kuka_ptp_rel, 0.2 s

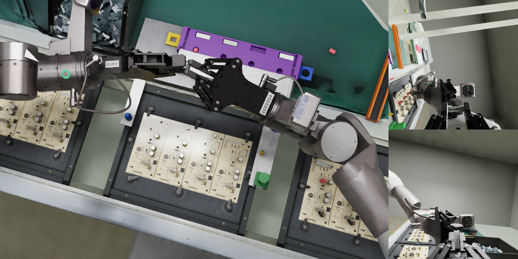R joints 28 26 -61 -85 41 -34 34, 364 125 212, 9 93 36, 98 -15 14, 7. L joints -37 77 71 -102 -128 34 -50, 367 145 208, 28 -95 14, -13 10 99, 26. Camera 141 45 854, 20 8 -98, 27 -96 -2

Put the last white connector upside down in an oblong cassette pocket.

R: PTP_REL {A1 0.13, A2 -0.09, A3 0.00, A4 0.22, A5 0.13, A6 -0.02, A7 0.13}
R: GRIP(0.5)
L: GRIP(41.2)
